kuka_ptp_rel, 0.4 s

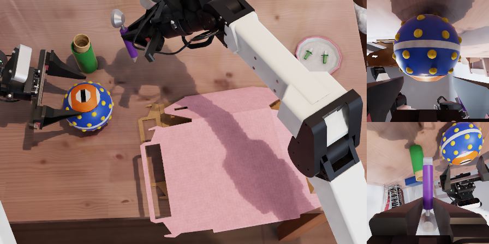R joints 30 145 137 -38 -39 -19, 481 112 180, 14 84 -53, -93 29 21, 16. L joints 11 135 102 -89 65 126, 394 222 102, -5 -94 -35, 100 -4 -1, 79. Camera -2 29 885, 39 -2 -92, -4 -100 0

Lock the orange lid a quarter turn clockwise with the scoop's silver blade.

R: PTP_REL {A1 2.59, A2 -0.54, A3 -4.67, A4 6.54, A5 -5.29, A6 -3.18}
R: GRIP(0.0)
L: GRIP(78.4)
